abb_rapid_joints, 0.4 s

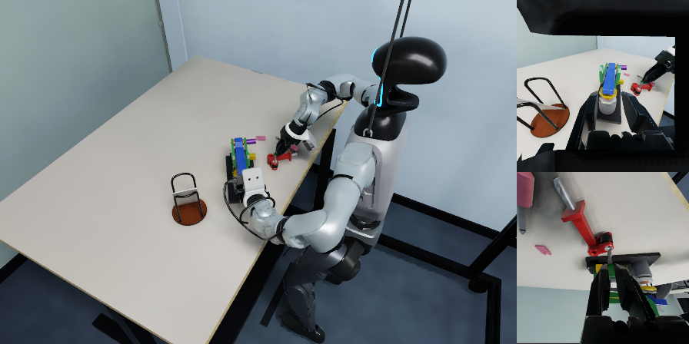R joints -72 -51 65 -19 -53 -44 60, 268 -21 77, 39 27 -88, -54 84 2, 10. L joints 5 91 -30 -15 -70 -35 -21, 262 176 145, 72 -67 -17, -69 -73 0, 35. Camera -94 711 843, 35 -59 -73, -86 -52 1
T_ROB_R: MoveAbsJ [-72.2,-50.6,64.9,-19.3,-52.8,-44.0,59.7], vmax, fine, tool0;
T_ROB_R: g_MoveTo 10.1;
T_ROB_L: MoveAbsJ [5.5,90.9,-30.2,-14.9,-69.5,-35.3,-21.1], vmax, fine, tool0;
T_ROB_L: g_MoveTo 35.4;

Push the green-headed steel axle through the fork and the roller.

T_ROB_R: MoveAbsJ [-69.8,-50.2,65.5,-18.8,-56.8,-43.4,57.6], vmax, fine, tool0;
T_ROB_R: g_MoveTo 0.0;
T_ROB_L: g_MoveTo 36.6;
